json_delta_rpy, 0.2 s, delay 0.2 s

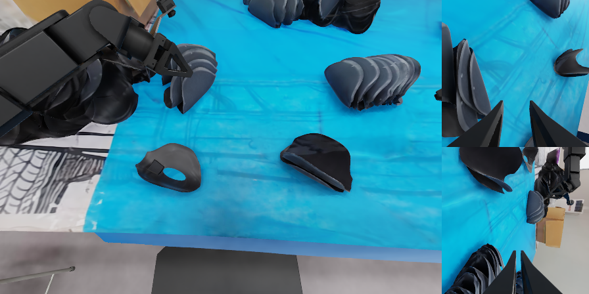R 490 -397 181, 16 88 -45, 13 43 89, 6. L 595 109 148, 9 -73 -68, -74 -50 45, 31. Base. Camera 217 25 451, 50 0 -86, 0 -100 0

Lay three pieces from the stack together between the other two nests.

{"right": {"rotation": {"roll": 0.0, "pitch": 0.1, "yaw": -0.1}}, "left": {"position": {"x": 12.5, "y": 14.8, "z": -2.0}, "rotation": {"roll": -0.5, "pitch": 2.1, "yaw": 3.9}, "grip": 0.32}}
